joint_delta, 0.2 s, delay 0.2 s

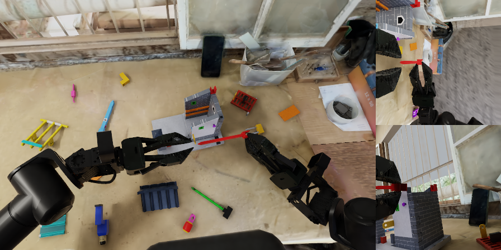R joints -21 -95 74 -139 -154 -10 48, 357 -169 160, 76 65 9, -4 18 -98, 13. L joints -7 63 -18 -139 55 19 -29, 334 2 194, 19 -97 -18, -98 -19 -1, 17. Camera 164 16 718, 40 -3 -91, -7 -100 0

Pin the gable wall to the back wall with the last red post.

R500500500500500500500487 L536530531501510472492501
